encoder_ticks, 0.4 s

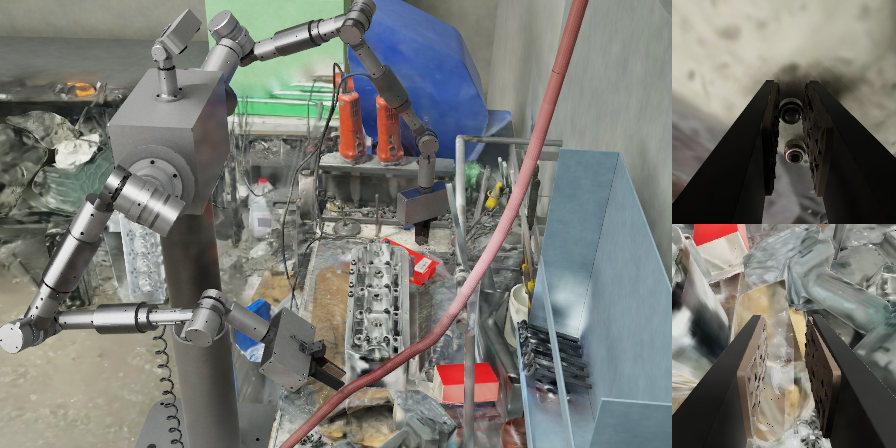R joints 61 -105 -69 -132 32 54 -10, 372 -437 157, 78 2 -62, 0 -100 -2, 19. L joints -30 86 83 -85 -30 -34 69, 539 259 17, 0 0 -100, 84 55 0, 12. Camera 487 -1560 1301, -9 82 -56, 99 10 0
2737,858,1266,542,2414,2657,1937,19,1702,3027,2995,1080,1709,1661,2836,12

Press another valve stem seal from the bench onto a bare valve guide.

2737,858,1266,542,2414,2657,1937,19,1677,3019,2999,1061,1716,1653,2833,6
